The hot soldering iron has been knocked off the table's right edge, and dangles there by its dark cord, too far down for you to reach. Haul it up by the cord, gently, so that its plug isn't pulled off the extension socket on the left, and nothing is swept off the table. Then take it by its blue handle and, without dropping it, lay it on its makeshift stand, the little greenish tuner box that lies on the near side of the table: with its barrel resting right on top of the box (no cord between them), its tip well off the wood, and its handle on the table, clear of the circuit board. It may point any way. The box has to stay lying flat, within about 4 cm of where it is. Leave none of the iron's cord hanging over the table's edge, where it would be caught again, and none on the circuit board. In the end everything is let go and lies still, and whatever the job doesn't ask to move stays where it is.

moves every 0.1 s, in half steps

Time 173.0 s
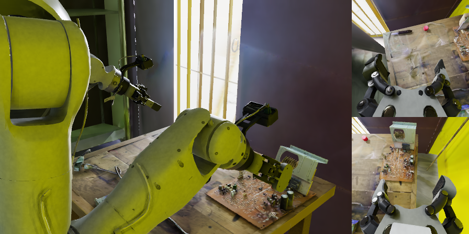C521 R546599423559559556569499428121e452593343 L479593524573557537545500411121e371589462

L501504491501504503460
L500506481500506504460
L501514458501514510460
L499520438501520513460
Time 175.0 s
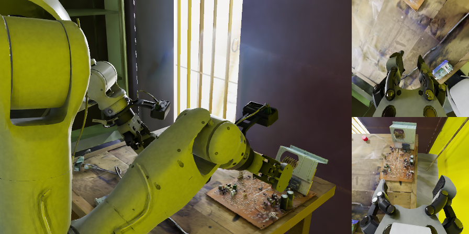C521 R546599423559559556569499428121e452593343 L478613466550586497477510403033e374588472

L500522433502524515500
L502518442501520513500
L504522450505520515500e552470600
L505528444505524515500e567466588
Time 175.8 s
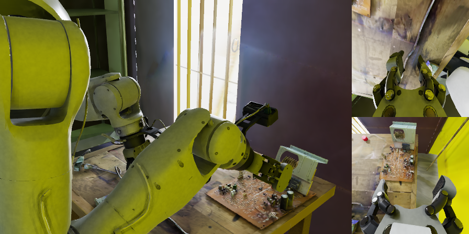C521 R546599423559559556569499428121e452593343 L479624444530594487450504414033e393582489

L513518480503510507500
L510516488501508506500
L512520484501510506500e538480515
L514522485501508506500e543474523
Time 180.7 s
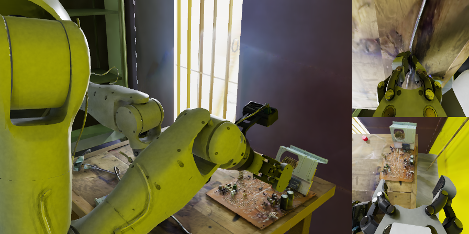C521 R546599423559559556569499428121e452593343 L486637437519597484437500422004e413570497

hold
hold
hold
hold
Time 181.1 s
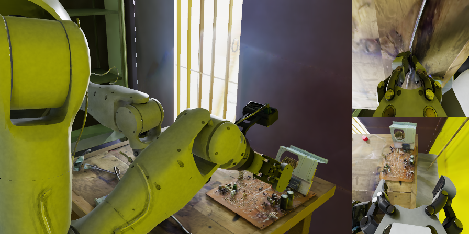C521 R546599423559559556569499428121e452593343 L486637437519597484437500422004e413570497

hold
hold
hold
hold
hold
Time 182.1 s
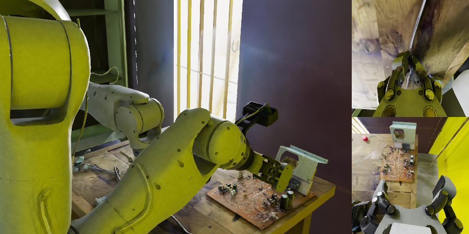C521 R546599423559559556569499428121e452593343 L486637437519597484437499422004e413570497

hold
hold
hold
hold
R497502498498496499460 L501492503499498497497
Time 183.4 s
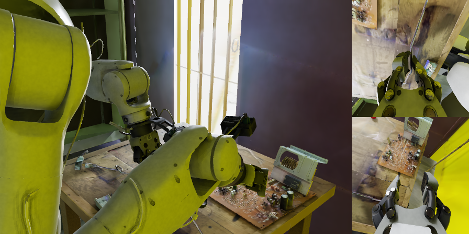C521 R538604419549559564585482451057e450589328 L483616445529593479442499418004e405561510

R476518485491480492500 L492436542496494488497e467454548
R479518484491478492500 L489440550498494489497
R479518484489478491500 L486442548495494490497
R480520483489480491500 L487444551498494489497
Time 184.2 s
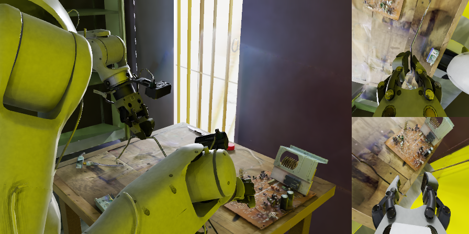C521 R529610415537561570592467480057e450581315 L475597463542587475448500414004e383547523

R477520483489478491500 L470466562498494489497
R477518483488478492500 L469470559496494491497
R479520484488480492500 L466476561496492491497
R479518484489480491500 L462480559496494491497
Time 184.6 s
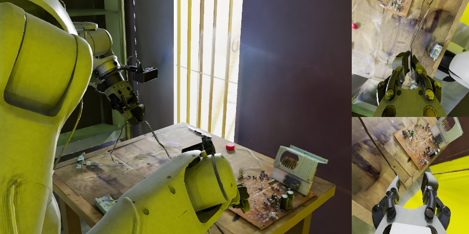C521 R524614412530564570591459499056e452576309 L468591475550582473452500412004e364535524

R479520484491480492500 L461484561497494493497
R479520484491478492500e526460462 L462488563497492493497
R479520484489480491500e532456461 L461492558496492491497
R479520484489480491500 L462496552497494493497
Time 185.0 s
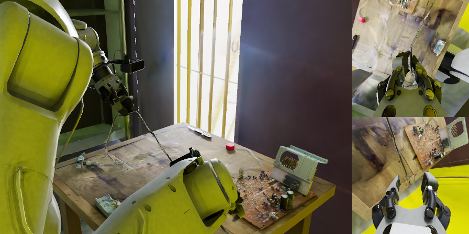C521 R520617409524567571587453514056e456569303 L460589486556578472455499410004e350522521

R482514491493486496500 L472500539
R487512491493490496500 L480500532499496497497
R485510493495490497500e520474484 L481498526499496494497
R485510493495490497500e522472483 L480502528
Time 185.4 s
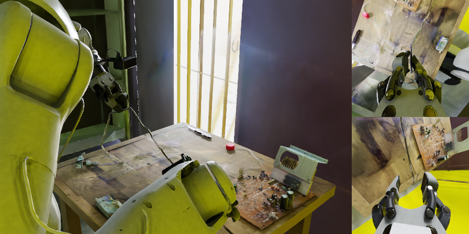C521 R518619408521568570585451522056e459566300 L456588492558576472458499409004e345515518

R490508494495490497500 L484502521499498497497
R490506496497492498500 L489500521
R493506496497494498500 L491500525
R495506497 L496498514
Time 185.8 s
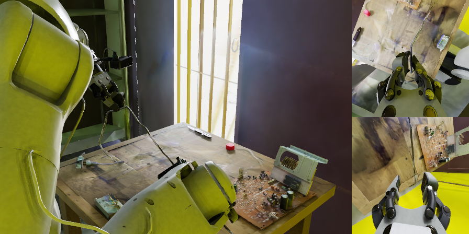C521 R516620407519570569582450528056e461563298 L454588495559575472458499409004e342512516

R495504497 L495500511
R492506497498496499500e514486493 L494500513499498497497
R495506497497494498500e517482492 L493500515
R495506497497494498500 L492500512
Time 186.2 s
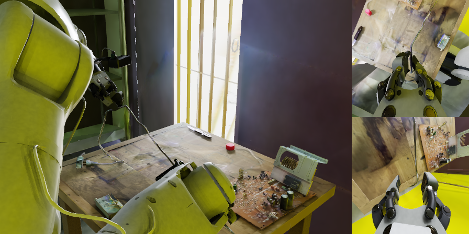C521 R515621407518570569581450530056e463561297 L453588497560575472459499409004e342510516

R497502498 L496498507
hold
hold
hold
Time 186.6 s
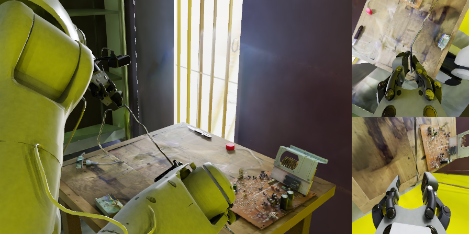C521 R515621406517570569581450531056e463560297 L452588498560575472459499409004e341509515

hold
hold
hold
hold
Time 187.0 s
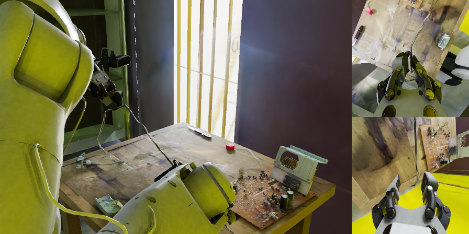C521 R515621406517570569580450531056e463560297 L452588498560575472459499409004e341509515

hold
hold
hold
hold
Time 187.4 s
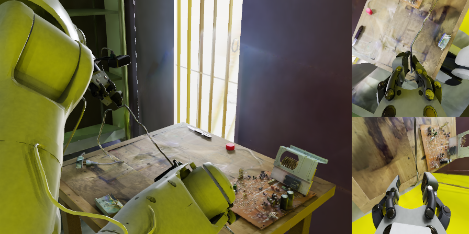C521 R515621406517570569580450531056e463560297 L452588498560575472459499409004e341509515

hold
hold
hold
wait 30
R503506507500500500486
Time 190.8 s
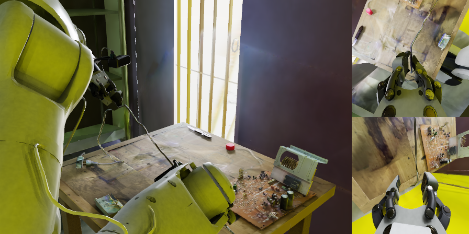C521 R515621407517570569580449531054e464561297 L452588498560575472459499409004e341509515

R506510513500500500486
R513520527498498499491
R517524537
R514518533
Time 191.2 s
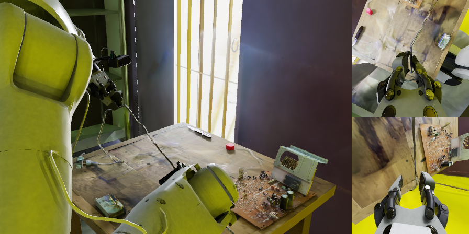C521 R517625412517571568580449533043e467565301 L452588498560575472459499409004e341509515

R512514526501498498500
R509514523
R508514521
R507510519
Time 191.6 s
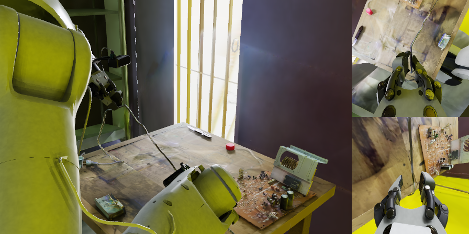C521 R519627416517571569579448533043e469569305 L452588498560575472459499409004e341509515

R505510515500498500500e515506510
R504508512e515502507
R505508510
R504508512
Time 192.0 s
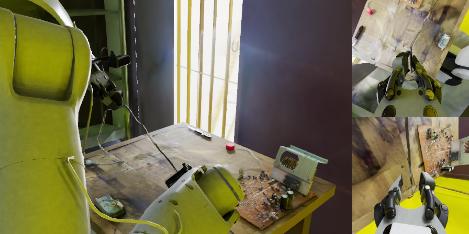C521 R521629418517570569579448534043e471570307 L452588498560575472459499409004e341509515

R501510513499500497500
R500506507498500499460
R498502503500500500460
R499500502502500501472
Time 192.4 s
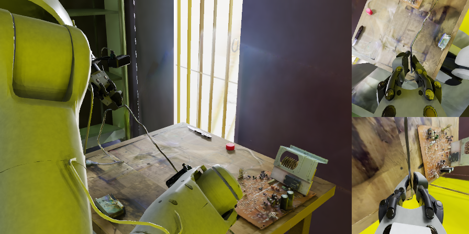C521 R521630419518571568578447534010e471571308 L452588498560575472459499409004e341509515

R499502502502500501491
hold
hold
hold
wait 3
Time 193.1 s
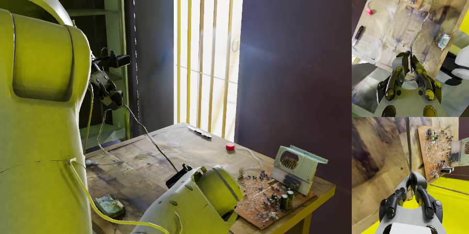C521 R521630420518570569578447534004e471571308 L452588498560575472459499409004e341509515

hold
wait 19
R503494495 L505502496
R508490491504500500497 L507502493
R520478477511500502497 L515500481499500497497
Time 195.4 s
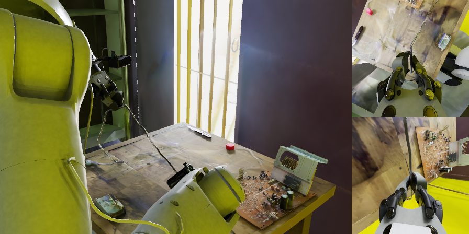C521 R522628419517568571578447532004e471570307 L453588497561575473460500408004e342511516

R527470465513502501497 L522500474
R538464455514504500497 L526502467498498499497
R538462451516504501497 L530500464
R535468456514502500497 L524498466
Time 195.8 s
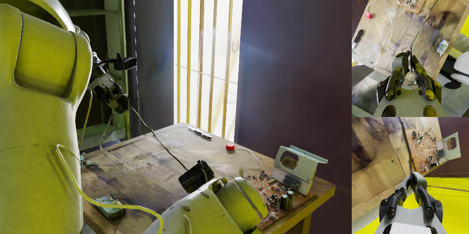C521 R528620412518558579579444524004e471562301 L458589491562574474461500408004e345516518

R535466456514502500497 L524498470499500497497
R538460455518504502497 L526500471499498497497
R543458451518504502497 L525500468
R537450457519504503497 L525500468498498499497
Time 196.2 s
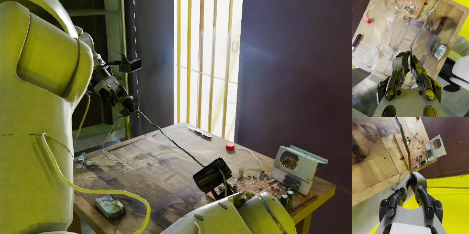C521 R535610404518546587580442514004e469557297 L463589486563573474463500407004e349521521

R533442464521506501497 L527500472
R528440468521506501497 L527502472498500499497
R517436477521504501497 L530502472499500497497
R509432489521504501497 L529504473499498497497
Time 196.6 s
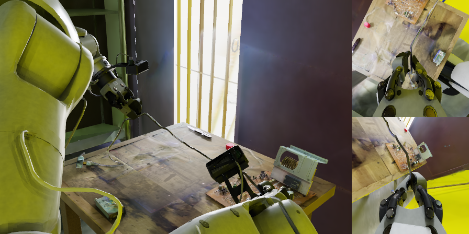C521 R539597399520532592581442503004e465556295 L469589481564572475464500407004e355528523

R505428496521504501497 L527506472
R502426497521502501497 L528506475498498499497
R501424498521502501497 L531506477
R501426498521504501497 L531508477
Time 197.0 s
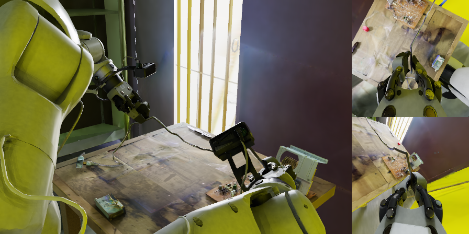C521 R540582399521519596582443493004e461557295 L475590476565572476465500406004e361535524

R500424500521504501497 L530506479498498499497
R500424500522502502497 L526506481
R500424500522502500497 L524506482
R501424498522502500497 L520506487498498499497e520530494
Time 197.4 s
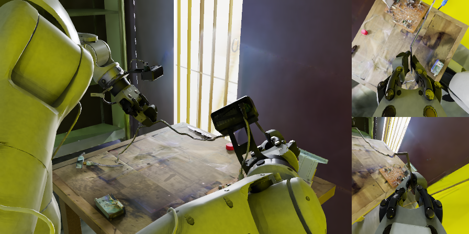C521 R540569399523506597583446484004e458559296 L480591473566571476466500406004e367540524

R500424500521502501497 L515504491e513524494
R502424501521504501497 L510506492
R500422500522504500497 L508504498
R501422498522502500497e499504502 L505504503500498500497
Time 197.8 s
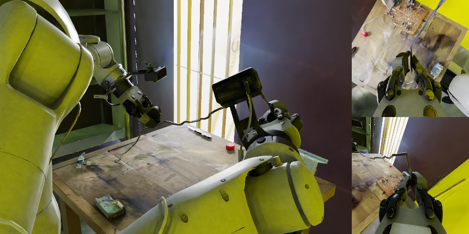C521 R540552399525489596583452473004e456562297 L482592472567570476467499406004e369544523

R501422498522502500497e502502501 L503502507
R497424508519502500497 L507504514499494502497
R493424515516502501497 L510504521499490502497
R492426516516502501497 L511502524501490503497
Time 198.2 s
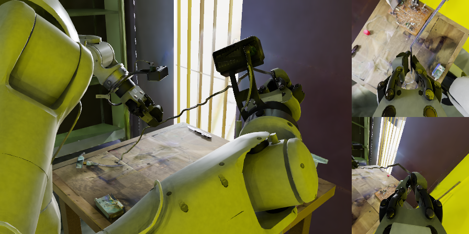C521 R539537401527477594583457465004e458562297 L484592474568571479471499404004e370544523

R485444535506500502497 L514504530501490503497
R477462554499498502497 L518506538499486502497
R470468562494496501497 L517506540499484502497
R466480564491494504497 L514508542501484503497
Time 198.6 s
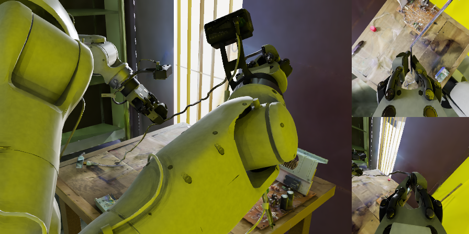C521 R536530411528479594584459466004e463561298 L487593482569571486481499402004e371545523

R463490569487494501497e546488503 L510508547501482503497
R464496572486494503497e553484506 L511510550499480502497
R465492570486492503497 L506514554499480502497
R462492571486492500497 L499518557499480502497
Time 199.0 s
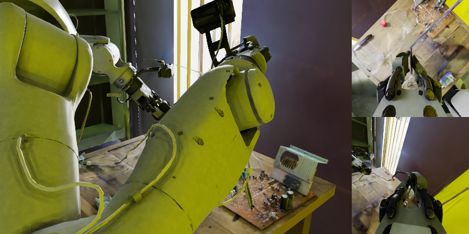C521 R531530423526487596587459471004e472558298 L489594491569572494493499400004e371545523

R465494570486494500497 L496520559498478503497
R462496571485492502497 L490522560498478503497
R462496571485492502497 L490522560499478502497e485508493
R463496569484492499497e581438533 L487524561501478503497e487510491
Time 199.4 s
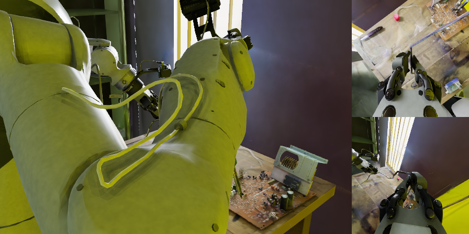C521 R525529437523497597589461477004e489542299 L488597503569572505509498400004e368545522

R464500567482494498497e562534563 L487526558500478504497
R464488574487494501497e557590593 L486528555498478503497
R458474580492492502497 L485528557499478502497
R460474577494492501497 L481534552498478503497
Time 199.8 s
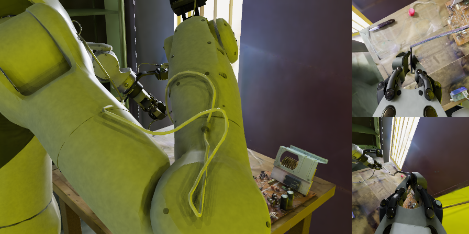C521 R518531452520511597590459486004e502553317 L486603516566573516526498403004e366546521

R465482573492494502497 L479536551498478503497
R466486571491494504497 L478536550500478504497
R465486570491494504497 L475540546500478504497
R466488571489494502497 L475544543498478503497
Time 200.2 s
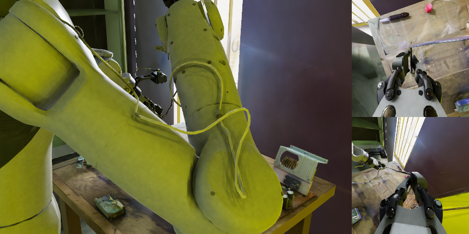C521 R513531464517520596592461492004e509558336 L483608525562574525539498408004e365547521

R466488571489494502497 L473548542498476503497
R469486570491494504497 L470548543500478504497
R470486569492494502497e512494600 L468552539498478506497
R470486569492496502497e506490599 L467552541497478505497e494526484
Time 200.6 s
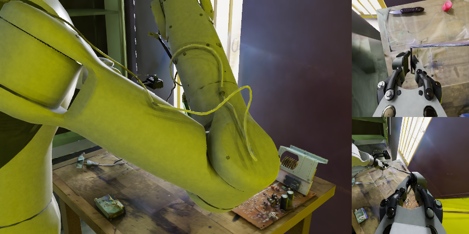C521 R506532480512532594593464500004e513557358 L479615534557574535553498415004e365550519

R467484569491496504497 L467550536497480505497e494526484
R470482569491496504497 L468548532498482506497
R472480570492496502497 L469544530498484506497
R470482569492496502497 L471540527498484506497
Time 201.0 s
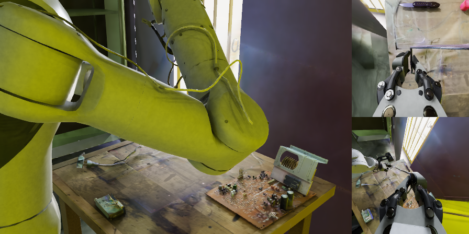C521 R500533493509541591594467506004e513552375 L475621540553575540562498422004e365554517

R470484569491496504497 L473538523497486505497
R475484558492496502497 L479532515497490505497
R477486551492496502497 L481526511497492505497
R477488551492496502497 L485522509498494503497
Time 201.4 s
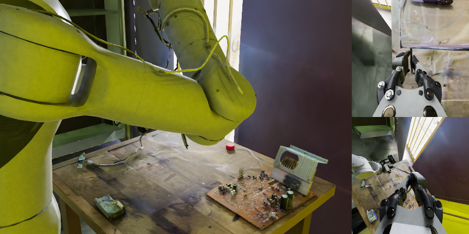C521 R495532505506548587595469511004e511546387 L473625544549576543567498426004e364555516

R481490540494498501497 L486512500500498500540
R487492525 L486500489501502498540e480506490
R494498510e504480505 L483480475507508493540e462496490
Re509482496 L479468465509512487525
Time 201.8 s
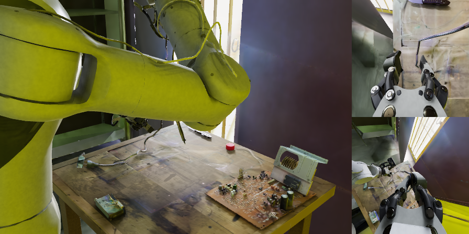C521 R492531510505549587595470512004e510542392 L470622541554572544565498424050e360554515

R506500499 L471462456511516483512
R503500499 L469458452514516483500
R503500499 L474474459509512489500
L479472458508512488500
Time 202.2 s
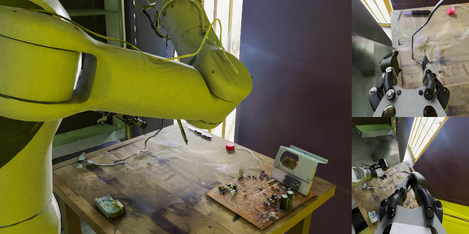C521 R493531510505549587595470512004e511541392 L466614533566560544556498417057e350547514

L484458454511514483500
Re508486495 L486470458508512488500
Re509484494 L493472455506512487500
L501458451509512482500
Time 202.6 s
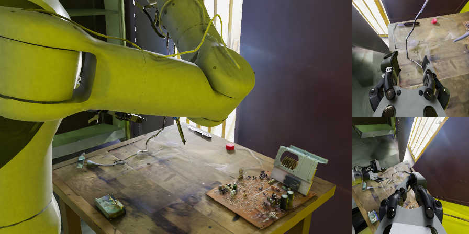C521 R493531509505549587595470512004e511540391 L465605525577548542549498413057e345542514

L502464452507512485500e483496489
L511468453506510487500e487512487
L518462450508508484500
L523460446506508483500
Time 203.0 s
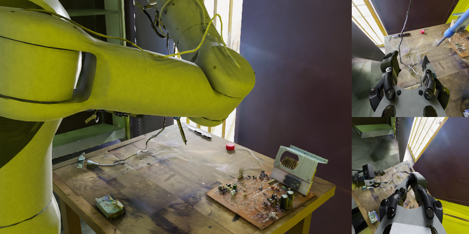C521 R493531509505550587595470512004e511540391 L468597517584537539543499410057e343543512

L526464445505510484500
L529462447506510483500
Re505486496 L527464453505508484500
Re506486494 L516478468502504489500e499530483
